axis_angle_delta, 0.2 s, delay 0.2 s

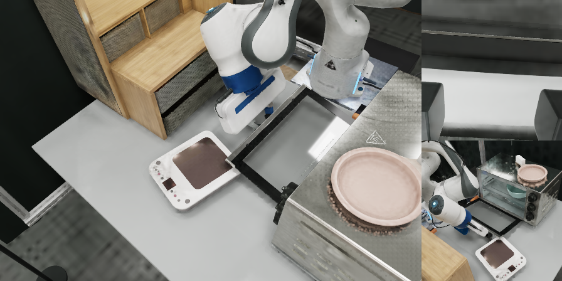R 353 -21 52, 2 50 -87, -100 4 0, 32. Camera 828 285 715, -42 -44 -79, -64 76 -8

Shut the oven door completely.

position: -0.2 2.4 5.6; rotation: -0.88 0.39 0.26 1.6; gripper: 3.2
